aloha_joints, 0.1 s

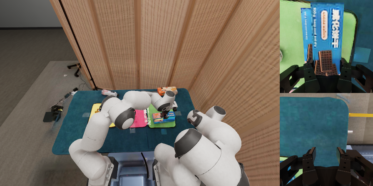R joints -27 -21 -21 -161 -12 141 3, 246 -512 168, -1 1 -100, -100 -6 1, 44. L joints -37 38 -15 -98 10 134 -21, 422 -269 85, -3 -1 -100, -99 -17 3, 46. Camera -116 -47 1087, 63 1 -78, 3 -100 0
[-0.649, 0.659, -0.258, -1.714, 0.176, 2.335, -0.364, 0.54, -0.470, -0.366, -0.370, -2.814, -0.201, 2.454, 0.052, 0.52]

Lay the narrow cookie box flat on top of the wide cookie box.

[-0.674, 0.689, -0.235, -1.689, 0.205, 2.349, -0.405, 0.55, -0.470, -0.366, -0.370, -2.814, -0.201, 2.454, 0.052, 0.53]
